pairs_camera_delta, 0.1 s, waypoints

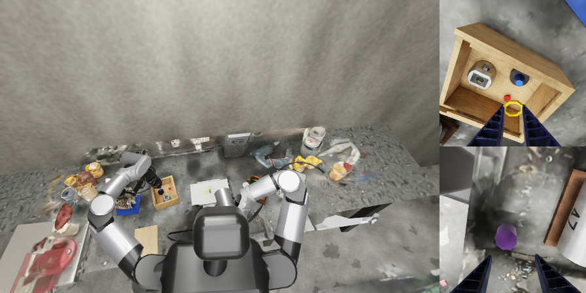R 33 404 1050, -4 63 77, -42 -71 56, 53. L -347 226 1174, 8 61 79, -76 -47 44, 23. Camera 1155, -1 -62 -78

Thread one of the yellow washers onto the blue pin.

R: position x=+6 y=+15 z=+6 rotation rx=+0.8 ry=+1.5 rz=-3.0 grip=+1 | L: position x=-9 y=+7 z=+12 rotation rx=-0.7 ry=-1.3 rz=+2.9 grip=-7
